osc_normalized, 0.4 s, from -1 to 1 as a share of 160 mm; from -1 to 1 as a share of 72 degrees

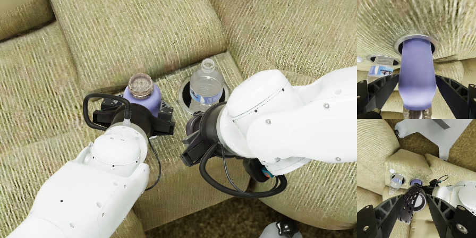R 394 -93 242, 38 19 -91, -45 90 0, 49. L 550 -13 68, 74 -25 -62, 35 94 3, 72. Camera 84 13 1014, 40 -8 -91, -21 -98 0

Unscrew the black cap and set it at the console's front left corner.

[0.000, 0.000, 0.000, 0.000, 0.000, 0.000, 0.84, -0.109, 0.038, 0.098, 0.000, -0.001, 0.002, -1.00]
